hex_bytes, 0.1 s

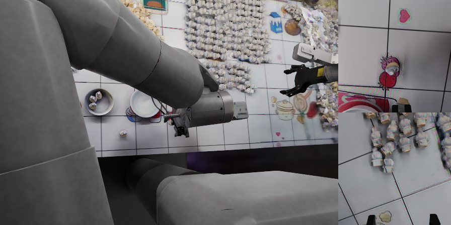R 604 596 217, -16 99 5, 29 0 96, 68. L 212 624 74, 11 99 3, 15 1 -99, 8. Camera 699, 29 94 15, 95 -30 0

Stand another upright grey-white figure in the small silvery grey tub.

8008008008008008000087A980D7F87F87F97ECF85
